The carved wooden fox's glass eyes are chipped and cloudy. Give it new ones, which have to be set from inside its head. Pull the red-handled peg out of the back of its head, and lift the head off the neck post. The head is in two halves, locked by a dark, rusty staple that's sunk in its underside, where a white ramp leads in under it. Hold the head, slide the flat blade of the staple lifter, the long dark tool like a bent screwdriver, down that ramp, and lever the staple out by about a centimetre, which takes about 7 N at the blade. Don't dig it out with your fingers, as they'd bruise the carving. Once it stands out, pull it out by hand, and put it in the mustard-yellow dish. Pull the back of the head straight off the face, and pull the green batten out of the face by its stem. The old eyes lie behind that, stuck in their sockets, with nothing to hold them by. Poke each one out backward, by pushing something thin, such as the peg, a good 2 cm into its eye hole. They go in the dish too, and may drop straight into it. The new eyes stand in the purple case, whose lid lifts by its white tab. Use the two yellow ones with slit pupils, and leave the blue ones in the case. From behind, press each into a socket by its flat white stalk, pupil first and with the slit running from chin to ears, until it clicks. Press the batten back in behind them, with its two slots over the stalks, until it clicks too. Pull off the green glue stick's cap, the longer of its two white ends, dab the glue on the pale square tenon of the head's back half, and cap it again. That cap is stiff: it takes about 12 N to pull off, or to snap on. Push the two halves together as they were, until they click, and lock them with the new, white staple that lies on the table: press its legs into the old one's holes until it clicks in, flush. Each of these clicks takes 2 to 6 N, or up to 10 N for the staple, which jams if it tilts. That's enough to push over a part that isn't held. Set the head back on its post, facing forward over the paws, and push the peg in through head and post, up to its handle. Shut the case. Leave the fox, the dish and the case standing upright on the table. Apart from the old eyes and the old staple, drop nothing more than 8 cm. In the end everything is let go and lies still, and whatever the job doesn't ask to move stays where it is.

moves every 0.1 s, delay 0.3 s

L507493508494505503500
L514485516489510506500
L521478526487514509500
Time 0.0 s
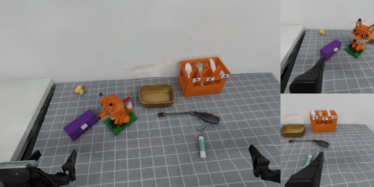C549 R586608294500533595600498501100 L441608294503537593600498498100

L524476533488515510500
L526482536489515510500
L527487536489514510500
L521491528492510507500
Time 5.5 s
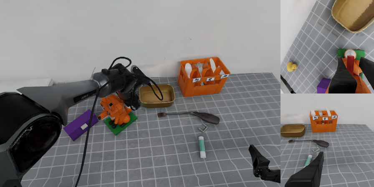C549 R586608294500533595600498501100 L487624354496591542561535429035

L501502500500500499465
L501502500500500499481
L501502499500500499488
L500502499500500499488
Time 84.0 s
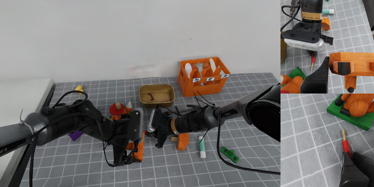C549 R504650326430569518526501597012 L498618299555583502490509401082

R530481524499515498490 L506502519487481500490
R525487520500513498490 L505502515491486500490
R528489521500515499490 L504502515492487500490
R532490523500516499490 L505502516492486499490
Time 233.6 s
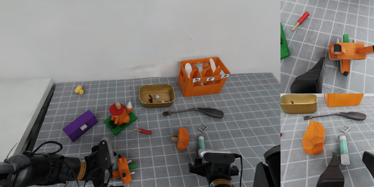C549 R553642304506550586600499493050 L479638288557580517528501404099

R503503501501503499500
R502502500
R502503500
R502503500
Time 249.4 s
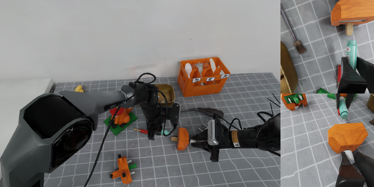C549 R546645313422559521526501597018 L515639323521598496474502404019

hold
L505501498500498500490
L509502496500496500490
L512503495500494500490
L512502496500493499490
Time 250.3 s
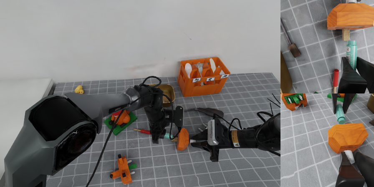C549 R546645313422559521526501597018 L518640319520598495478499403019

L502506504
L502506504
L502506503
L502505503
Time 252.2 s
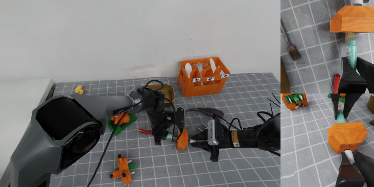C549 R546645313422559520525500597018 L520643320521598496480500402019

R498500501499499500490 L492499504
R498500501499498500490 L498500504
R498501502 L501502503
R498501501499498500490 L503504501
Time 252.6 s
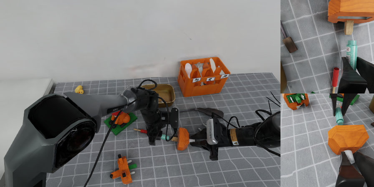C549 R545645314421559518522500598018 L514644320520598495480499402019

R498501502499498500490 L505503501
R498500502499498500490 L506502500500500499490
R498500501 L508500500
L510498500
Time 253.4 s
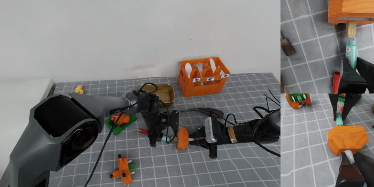C549 R544645315420559514517500598018 L516647320521598495480499402019

L507495502
L507495502
L507495502
L507495502
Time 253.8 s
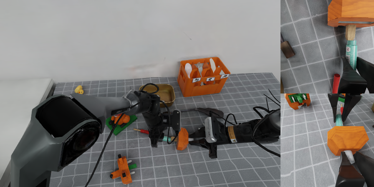C549 R544645315420559514518500598018 L517647319521598495480499402019

L506495502
L506495502
L506495501
L505496501
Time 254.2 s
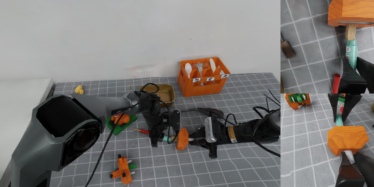C549 R544645315420559514518501598018 L517647320521598495481499402019

L505496500
L504496500
L504497500
L504497500
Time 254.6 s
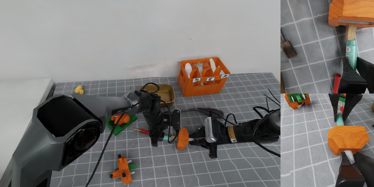C549 R545645315421559514518501598018 L517647320521598495481499402019

L504497500
L504497500
L503498500
L503498500
L503498500
L503498500
L503498500
L503498500
L503498500
L503498500
L503498500
L498496501
L492494502
L489493503
L485493504
L486489503
L486485503
R507497500 L487489502
R512494499 L488495502
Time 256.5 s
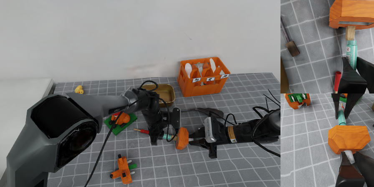C549 R544645315420559514518501598018 L517644321523597497480501402019

R519478490505502498490 L483483497501499500490
R524463482509505495490 L476470490503499499490
R515465472514507493490 L467470482506500497490
R504475467517507492490 L462478477509501496490
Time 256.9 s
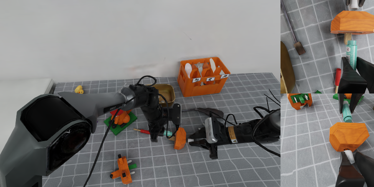C549 R545644314420558513516500599018 L518638321525597498480504402019

R502490478513506493490 L467494483506501499490
R492492487512505494490 L469499487506501500490
R483490492512505495490 L470498487506500499490
R483491493510505496490 L472499488505500500490
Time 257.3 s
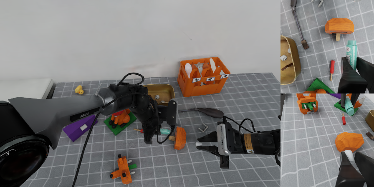C549 R546632303423558525519483597018 L512625315534594508479516403019

R482490493510505497490 L472498487505500500490
R479488493510505497490 L471497486505500499490
R486492495507504497490 L475501489503500500490
R487491495507504497490 L475501488504500500490
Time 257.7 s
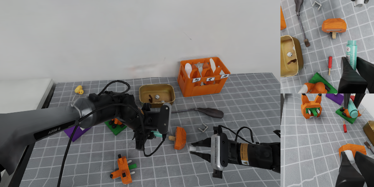C549 R538629300424556532520473594018 L509621311539591514479524405019

R483489494508504497490 L473501486505500500490
R478485491509503496490 L470499483507499499490
R479484491508503496490 L470499482508500499490
R479480492507503496490 L471499482508500498490
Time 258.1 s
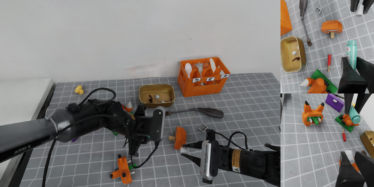C549 R530624297424553538520463591018 L505617307544588520480531407019

R477477493507502497490 L472499481508500498490
R478476494506502497490 L473500482507500498490
R481478494504501498490 L474501484506500499490
R486482495503501498490 L477504488505500500490
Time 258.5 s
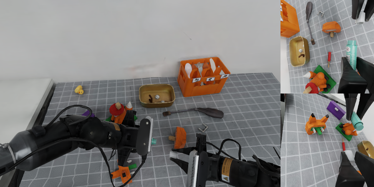C549 R520618292425551542517453587018 L499612301550582529482543411019

R488486496 L482507491503499501490
R490489497500500498490 L486509493502499502490
R490491498 L488510494501499503490
R492493498500499499490 L488512495500499503490
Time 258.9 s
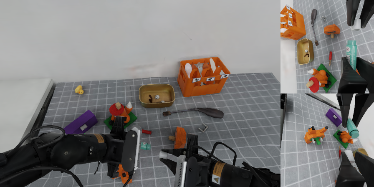C549 R513612290426549545516447583018 L495608296556575535484552416019

R493494499 L488513496500499503490
R493495499 L488513495500499504490
R493495500 L489513494499500504490
R492494501500500500490 L489515493499500504490
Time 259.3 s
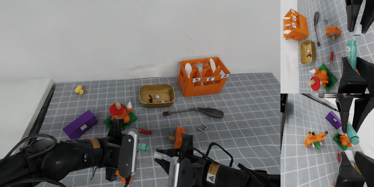C549 R509609289426549546515446583018 L495606295558572538486555418019

R494494501 L488517494499500505490
R496495502 L488518495498500506490
R498496503 L488519496497499506490
R498496503 L488519497497500506490
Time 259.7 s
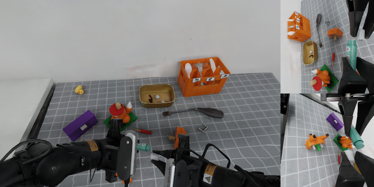C549 R507608288425549545513445582018 L496604294560569540487558419019

R498496503 L487519497497500506490
R498496503 L487519497498500507490
R499494503 L489517497497500506490
R499493504 L492513497497500504490
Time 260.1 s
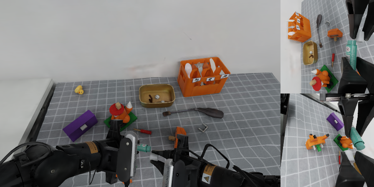C549 R506608288426550545513445583018 L495605293560569540487558419019

R499493505 L495511496498501503490
R500493506 L498508495498501502490
R499493504 L501503497
R502501499 L503495503
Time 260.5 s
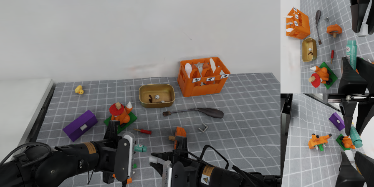C549 R506609287426552543511447584018 L493607294557571541487557419019

R501502498 L504494503
R501503498 L503494503
R501503498 L503494503
R501503498 L503494503
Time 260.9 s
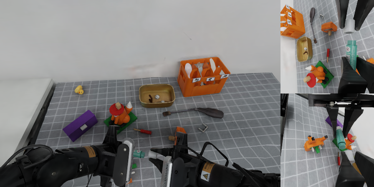C549 R505606289425549545514445582018 L491610292555574538483554418019

R501503498 L503495502
R501502498 L501497501
R501502498
R501503499
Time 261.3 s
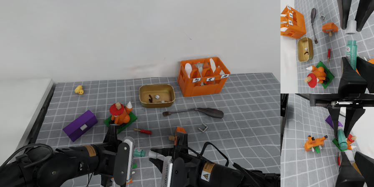C549 R506606289425549545514445582018 L492609293556574538484555418019

R501502499
R501502499
R498502499499500498490
R495501499498500496490
R493501500499500497490
R493501501
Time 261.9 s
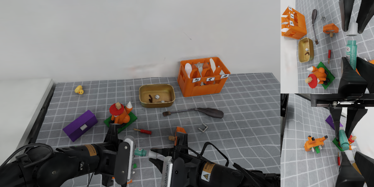C549 R505606288425549545514445582018 L493609293556573538485555418019

R492501502
R492501502
R491502504500499501490 L503500499
R491502504500499502490 L506500498
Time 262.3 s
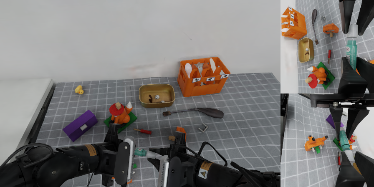C549 R504606289427551545514446583018 L493609293556573539485555418019

R491502504500499503490 L507499499
R490501505501498503490 L510498499
R489500505502498504490 L513496498
R488499505503497504490 L514494498
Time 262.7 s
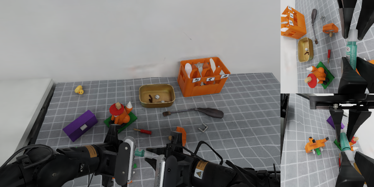C549 R503607289426551544513447584018 L492609292555574539485555418019

R489496505503498504490 L514492498502503498490
R490494505504499503490 L515490499502503497490
R491493505504500503490 L515488499503504497490
R491492505504500503490 L515488499503504496490
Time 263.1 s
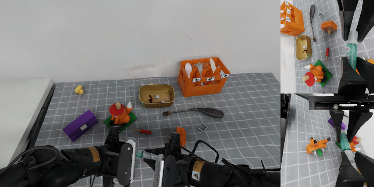C549 R502609289424550542513449585018 L492611292552576539486553416019

R491492505504500503490 L515488499503504496490
R492492505504500503490 L515488499503504496490
R492492505503500502490 L514489499503503497490
R492492506503500502490 L513488499503503497490
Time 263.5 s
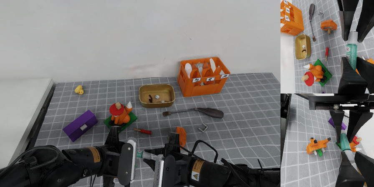C549 R501610289424550542513449585018 L492611292552576539486552416019

R492492506504500503490 L513488499503503497490
R491491505503500503490 L512488500503504497490
R491491505503500503490 L512488500503503497490
R491491505504500503490 L512488500503504497490
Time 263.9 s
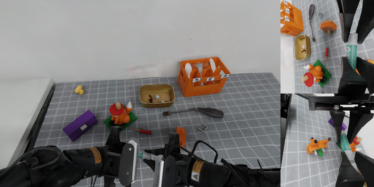C549 R501610289424550541512449585018 L493612292552576539486552416019

R491491505504500503490 L513488500503503496490
R491491506504500503490 L512488500503504497490
R492491506504500503490 L512488500503503497490
R492491506504500503490 L512488500503503497490
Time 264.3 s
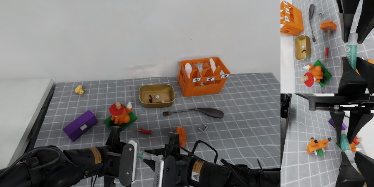C549 R501610289424550541512449585018 L493612292552576538486552416019

R497490503503502499490 L505489502503503496490
R503489500502504496490 L498490503503503497490
R502490500502503496490 L499491503503503497522
R501494500 L499494502501501498522
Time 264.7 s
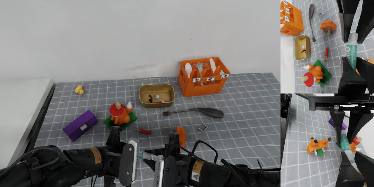C549 R502610289424550542512448585018 L493612292552576538486552416019

R499498499 L497499501500500500516
R498498499 L496500501
R498497499 L496501501
R498497499 L496502501
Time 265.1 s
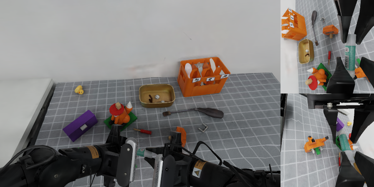C549 R503608289428552545514446583018 L494609292557573538484556419039

R498498500 L497501501
L492491495
L486481490
R512507496498505502490 L478485495501495502500
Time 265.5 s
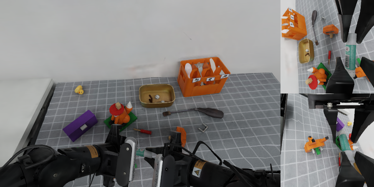C549 R502607289427552545513446583018 L493609292556573539484555418039

R525514493496509503490 L473496502502491504500
R528516494496510503490 L477502506502490503500
R529521498495515505490 L480512513503489503507
R528524499494519506490 L482521519504488503507
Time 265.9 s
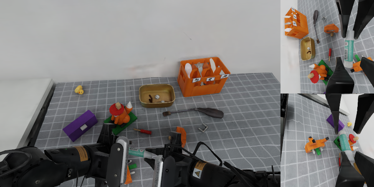C549 R503608288427551545515447583018 L489604291555573541486556418039

R531526500494522508490 L484523524505487502513
R533529500494524507490 L487520526506488500510
R535527500494524506490 L488518526505489499514
R535525500494524506490 L489515525504490498510
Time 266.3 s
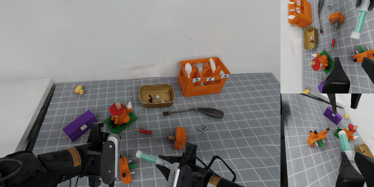C549 R511613286432550553530453583018 L482607295547572550495559420048

R537525500494524506490 L487513523502490498514
R538525499494524506490 L486513521501490498510
R540525499494524505490 L483517517499491500513
R541525498495524505490 L482520513498493501510
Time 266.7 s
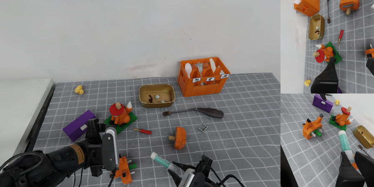C549 R520621284443550565554463576018 L478612304540570560506563423067

R541526499495524505490 L482526504496495501514
R542527500496524506490 L482531496494497502510
R541525503497523507490 L485536485490500501511
R539523506498523508490 L488537478488502499507
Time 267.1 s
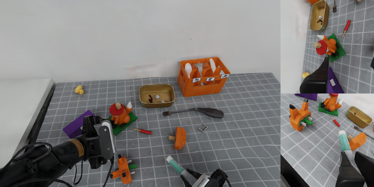C549 R530630282457553573573473562018 L472617310532571563514562423086

R536519511499523507490 L495532475487502495500
R526512510500516504490 L501523479488503494500
R524510512501515504490 L506522475486503492500
R523508518502517504490 L510520473484501489500
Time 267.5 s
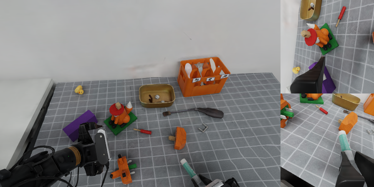C549 R540638281471554579589484543018 L466627306529576558515556419099

R522507522502521505490 L513519471482499486500
R517504525502521505490 L517515473481497484500
R513502526503519505490 L518511475481496484500
R512501530505518504490 L519509476480496484500
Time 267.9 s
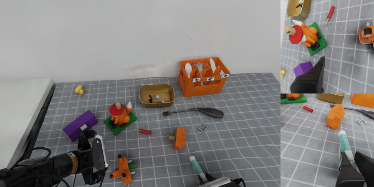C549 R547642286485553584597491522018 L467633299537581546520541411099

R510501530506516504490 L519507477480497485500
R508500523505511502490 L515506482485499489500
R506504517505507500490 L513506486489501493500
R505508513504504499490 L512506490492503496500
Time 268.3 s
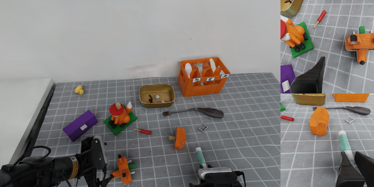C549 R550643293500551586600497502018 L472634294547581535530522407099

R505510512504504499490 L511506491493503496500
R505508511503503500490 L511505491494503497500
R505507509503502499490 L510505491495503497500
R505506508503502499490 L510504492495503497500
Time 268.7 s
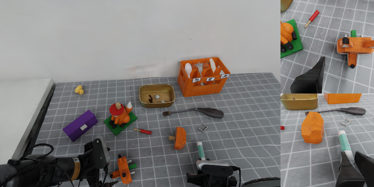C549 R551646298507549587600500492018 L474636291552581526532510406099

R504505508503502499490 L509504493495503497500
R505505508503502499490 L509503493495503497500
R505504507503502499490 L509503493496503497500
R505503505 L507502493497503498500
